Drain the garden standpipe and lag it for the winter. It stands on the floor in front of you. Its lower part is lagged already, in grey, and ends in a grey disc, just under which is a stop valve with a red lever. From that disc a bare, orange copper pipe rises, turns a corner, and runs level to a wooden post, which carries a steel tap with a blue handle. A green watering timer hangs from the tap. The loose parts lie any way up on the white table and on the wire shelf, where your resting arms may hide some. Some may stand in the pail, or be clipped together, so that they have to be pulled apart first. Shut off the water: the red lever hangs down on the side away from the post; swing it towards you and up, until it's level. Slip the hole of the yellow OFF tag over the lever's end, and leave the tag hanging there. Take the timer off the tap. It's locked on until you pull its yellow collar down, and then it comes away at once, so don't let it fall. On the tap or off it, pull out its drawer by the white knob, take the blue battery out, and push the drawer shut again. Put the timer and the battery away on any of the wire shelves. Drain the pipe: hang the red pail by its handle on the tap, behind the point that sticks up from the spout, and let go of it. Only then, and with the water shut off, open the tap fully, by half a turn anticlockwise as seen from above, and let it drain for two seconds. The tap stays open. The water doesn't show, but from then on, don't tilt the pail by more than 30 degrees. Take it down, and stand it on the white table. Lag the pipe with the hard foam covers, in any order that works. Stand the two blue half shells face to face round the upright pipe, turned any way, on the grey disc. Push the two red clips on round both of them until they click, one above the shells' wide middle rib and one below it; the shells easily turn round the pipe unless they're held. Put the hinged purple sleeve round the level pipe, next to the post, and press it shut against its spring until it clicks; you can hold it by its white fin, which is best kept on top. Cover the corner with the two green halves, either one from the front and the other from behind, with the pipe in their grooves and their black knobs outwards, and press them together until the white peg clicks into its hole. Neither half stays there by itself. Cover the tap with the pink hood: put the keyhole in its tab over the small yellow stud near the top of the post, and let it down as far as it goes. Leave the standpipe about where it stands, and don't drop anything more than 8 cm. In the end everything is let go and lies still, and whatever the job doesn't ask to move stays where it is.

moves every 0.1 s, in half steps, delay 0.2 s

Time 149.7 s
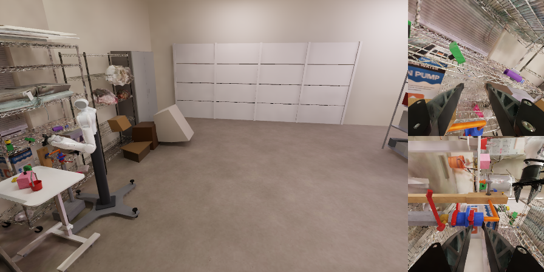C520 R100764821452501412499400500023e129691907 L077705772417520553537449578050e202720757

L468486484514488492500
L474488489514490492500
L468490484515488488500
L468488488512490490500
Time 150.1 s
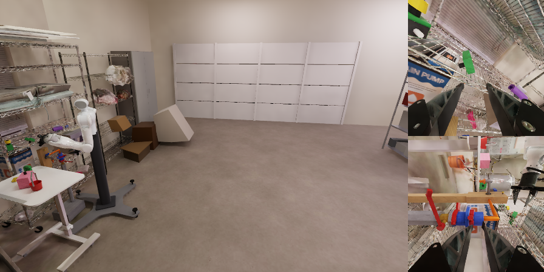C520 R100763821452501412499400500023e130691907 L069702767413520545523435573050e193720763

L483494494507494494500
L487494495504496495500e488498487
L484492496507494494500e485496488
L485494495507494494500
